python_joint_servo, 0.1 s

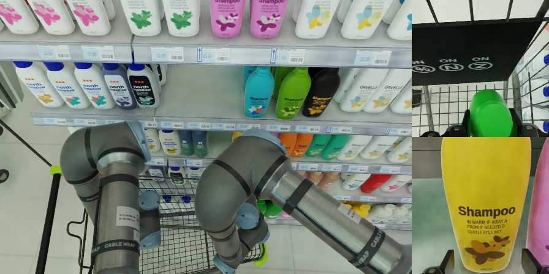R joints -40 -183 -100 70 45 25, 604 -90 -259, 92 0 -38, 0 -100 -1, 77. L joints -78 -189 -102 24 108 -85, 384 338 -521, -3 31 -95, 99 12 1, 44. Camera 72 1 749, 52 5 -85, 5 -100 -2
right.servo_j([-0.701, -3.192, -1.739, 1.218, 0.791, 0.430])
right.gripper.move(0.077)
left.servo_j([-1.356, -3.302, -1.788, 0.420, 1.886, -1.475])
left.gripper.move(0.044)

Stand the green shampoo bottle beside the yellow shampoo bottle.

right.servo_j([-0.667, -3.170, -1.803, 1.245, 0.762, 0.456])
left.servo_j([-1.365, -3.247, -1.848, 0.425, 1.886, -1.483])
left.gripper.move(0.005)
